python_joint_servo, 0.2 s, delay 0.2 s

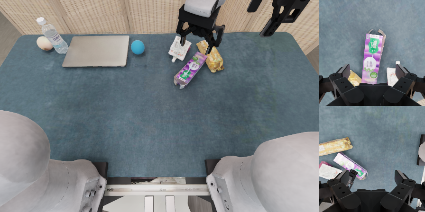R joints 0 -41 0 -153 0 112 45, 327 -247 318, -1 0 -100, -100 0 1, 85. L joints -153 -57 98 -115 62 109 84, 421 -147 163, -1 0 -100, 51 86 0, 85. Camera 9 -14 524, 45 0 -89, -2 -100 -1
right.servo_j([0.003, -0.720, 0.005, -2.677, 0.008, 1.951, 0.785])
right.gripper.move(0.085)
left.servo_j([-2.677, -1.001, 1.712, -2.010, 1.081, 1.909, 1.470])
left.gripper.move(0.085)

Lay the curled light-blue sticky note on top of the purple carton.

finish()
